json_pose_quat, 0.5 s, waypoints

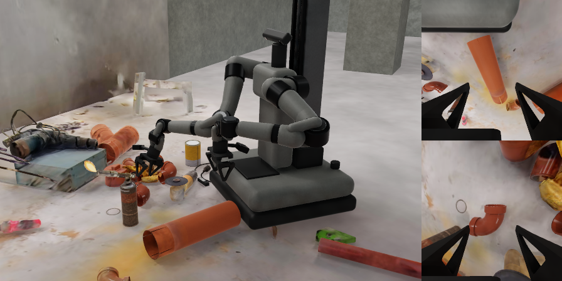R 495 -271 114, 42 -4 -90, -74 -59 -33, 89. L 305 173 273, 0 -2 -100, 1 100 -2, 89. Camera 891 1625 974, -33 -88 -34, -94 35 0
{"right": {"position": [0.495, -0.271, 0.114], "rotation": [0.083, -0.867, 0.447, -0.202], "gripper": 0.089}, "left": {"position": [0.305, 0.173, 0.273], "rotation": [0.000, 0.004, 1.000, -0.010], "gripper": 0.089}}

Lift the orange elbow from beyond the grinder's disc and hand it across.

{"right": {"position": [0.510, -0.275, 0.060], "rotation": [0.082, -0.866, 0.448, -0.207], "gripper": 0.090}}
